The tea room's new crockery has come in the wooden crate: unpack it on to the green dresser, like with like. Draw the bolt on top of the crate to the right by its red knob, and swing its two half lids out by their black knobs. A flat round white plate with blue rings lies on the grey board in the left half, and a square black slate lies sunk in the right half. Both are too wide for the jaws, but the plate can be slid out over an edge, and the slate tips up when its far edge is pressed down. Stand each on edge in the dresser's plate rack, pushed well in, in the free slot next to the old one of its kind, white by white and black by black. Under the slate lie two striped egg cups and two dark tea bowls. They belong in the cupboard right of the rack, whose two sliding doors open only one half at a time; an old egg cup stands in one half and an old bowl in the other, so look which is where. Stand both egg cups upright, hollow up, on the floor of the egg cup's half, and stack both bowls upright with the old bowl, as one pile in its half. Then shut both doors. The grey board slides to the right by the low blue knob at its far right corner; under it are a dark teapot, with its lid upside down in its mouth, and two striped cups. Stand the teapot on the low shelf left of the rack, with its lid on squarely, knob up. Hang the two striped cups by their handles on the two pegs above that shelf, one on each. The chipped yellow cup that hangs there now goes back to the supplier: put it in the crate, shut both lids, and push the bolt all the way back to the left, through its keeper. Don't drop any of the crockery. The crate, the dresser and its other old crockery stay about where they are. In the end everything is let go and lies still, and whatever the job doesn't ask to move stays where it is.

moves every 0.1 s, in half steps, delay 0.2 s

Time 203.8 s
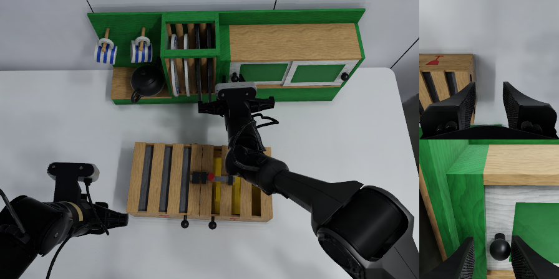C570 R512663346494526596600501506031 L444663267501599517400501503033

R500500496
R508500492
R512502466
R513498443
R509490440
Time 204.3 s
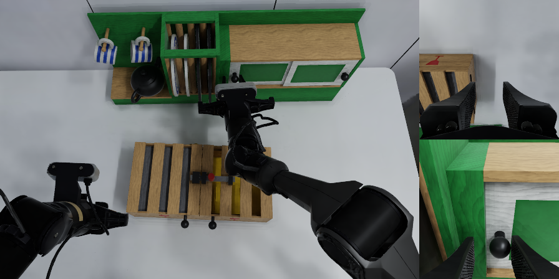C570 R513665345494527596600500507031 L444663267501599517400501503033

R506484448
R507484470
R509488486
R510490498
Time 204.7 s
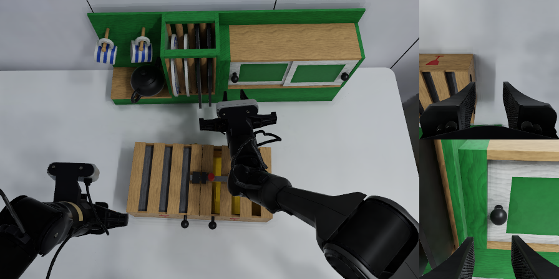C570 R513664336493527596600499508031 L444663267501599517400501503033

R510490500
R510492500
R510492500
R508492500
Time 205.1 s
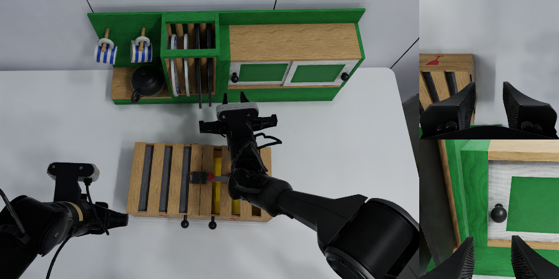C570 R513664336493527596600499508031 L444663267501599517400501503033

R506496500
hold
hold
hold
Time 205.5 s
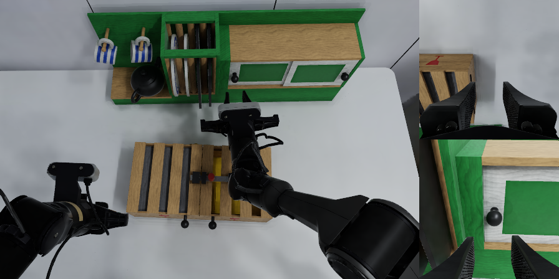C570 R514663336494525597600500506031 L444663267501599517400501503033

hold
hold
hold
hold
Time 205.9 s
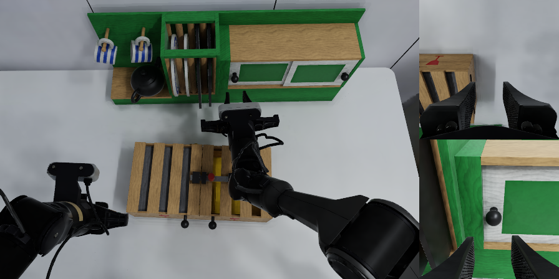C570 R514663336494525597600500506031 L444663267501599517400501503033

hold
hold
hold
hold
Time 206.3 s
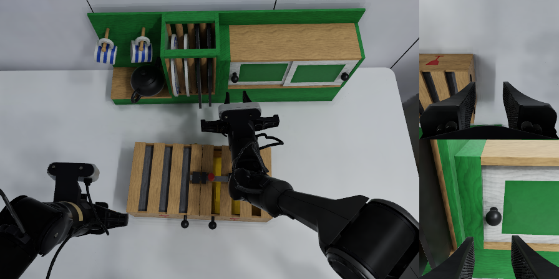C570 R514663336494525597600500506031 L444663267501599517400501503033

hold
hold
hold
hold
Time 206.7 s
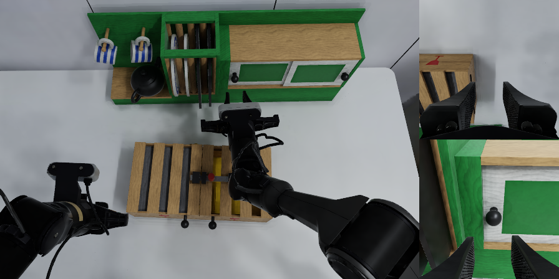C570 R514663336494525597600500506031 L444663267501599517400501503033

done
